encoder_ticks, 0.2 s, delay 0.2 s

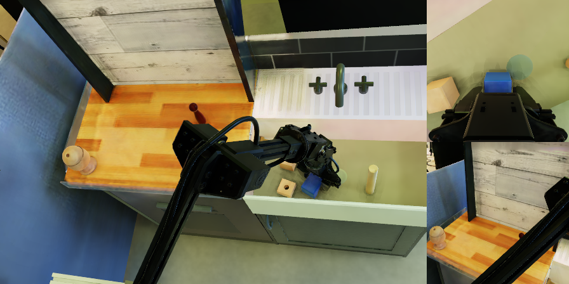R joints -31 56 0 3 33 -7, 317 -196 22, 1 -1 -100, -46 -89 0, 40. Camera 31 -258 828, 38 32 -87, 19 -95 -26
1691,2681,2048,2088,2418,1969,40

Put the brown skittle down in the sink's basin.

1783,2482,2152,2081,2515,1975,42
